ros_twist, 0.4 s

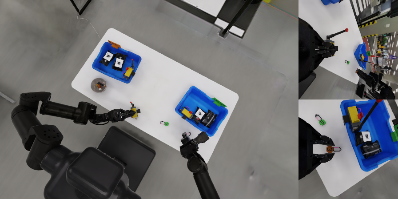R 364 -341 49, 27 -5 -96, -40 -91 -7, 30. L 311 65 91, 59 -61 -54, -72 -70 0, 0. Camera 292 -82 1152, 15 9 -98, 52 -85 0

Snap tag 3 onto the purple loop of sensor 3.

right_twist: {linear: {x: -0.062, y: 0.124, z: 0.027}, angular: {x: 0.50, y: 0.15, z: 0.29}}
right_gripper: {position: 0.000}
left_twist: {linear: {x: 0.000, y: 0.000, z: 0.000}, angular: {x: 0.00, y: 0.00, z: 0.00}}
left_gripper: {position: 0.000}
